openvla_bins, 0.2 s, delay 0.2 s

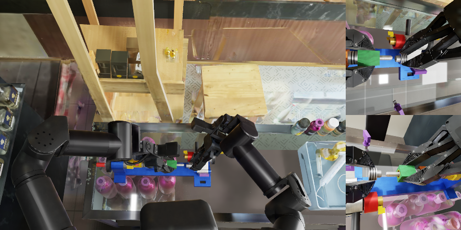R 85 205 1278, -52 69 51, -1 -60 80, 27. L -9 201 1273, 45 35 82, -2 92 -39, 30. Camera 1342, 2 -39 -92

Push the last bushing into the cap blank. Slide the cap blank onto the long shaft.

127 128 128 128 128 128 0 128 128 128 128 128 128 0
